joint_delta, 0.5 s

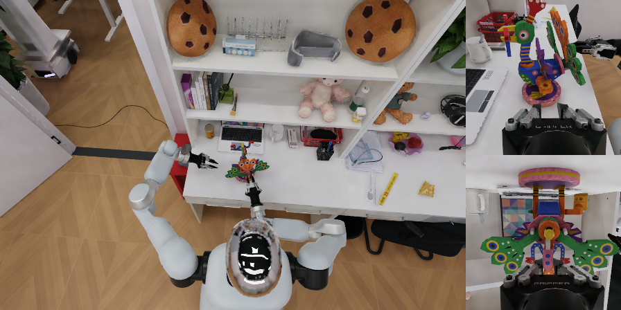R joints -32 57 -65 97 -152 -26 -68, 516 -36 157, 98 20 9, -20 98 0, 17. L joints 0 -48 56 -45 -50 -12 75, 585 153 141, -1 -83 -55, -100 1 1, 28. Camera -86 42 1442, 49 1 -87, 0 -100 -1

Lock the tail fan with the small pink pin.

R501502501502498499499483 L500500500500500500500501
